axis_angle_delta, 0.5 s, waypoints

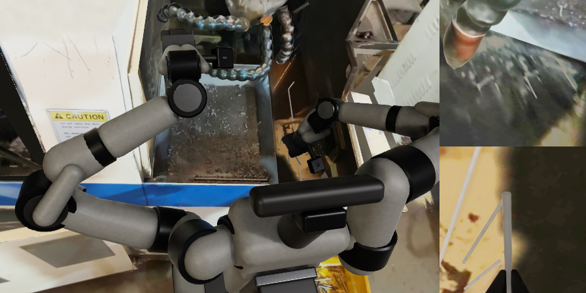R 337 -203 6, 10 -3 -99, -29 96 -5, 2. L 394 156 372, 54 1 -84, -84 1 -54, 89. Camera -136 182 965, 47 -13 -87, -14 -99 7

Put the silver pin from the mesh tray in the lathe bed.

right position: 0.2 0.0 -5.1; rotation: -0.88 0.44 -0.18 3.4; gripper: 0.0
